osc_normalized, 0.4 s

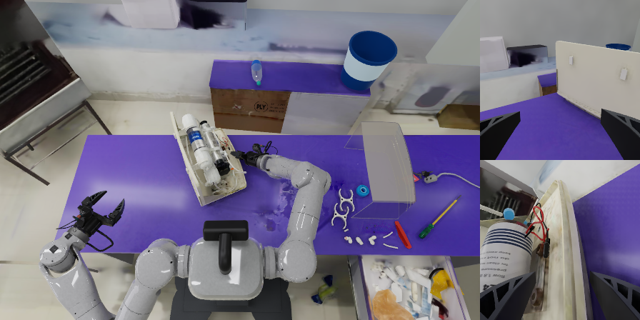R 562 -12 52, 47 79 -39, 23 -54 -81, 52. L 242 444 296, 89 -38 -26, -40 -92 -1, 90. Camera -120 -36 1304, 46 0 -89, 1 -100 1

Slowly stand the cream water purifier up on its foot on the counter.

[-0.028, -0.385, 0.363, -0.001, -0.002, -0.008, -0.19, 0.000, 0.000, 0.000, 0.000, 0.000, 0.000, -1.00]
